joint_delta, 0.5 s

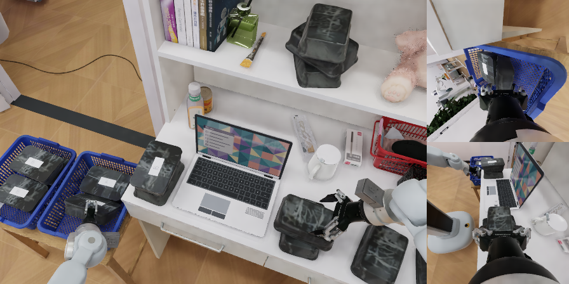R joints 4 32 -58 81 33 -17 -57, 511 -229 109, 10 53 -84, 98 -18 1, 102. L joints 83 -72 -34 -84 88 23 32, 428 499 -114, 58 50 -64, -75 2 -66, 65. Camera 87 -55 1003, 55 16 -82, 27 -96 0

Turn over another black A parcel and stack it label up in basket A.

R479519493483499514519501 L550546484364509477672503
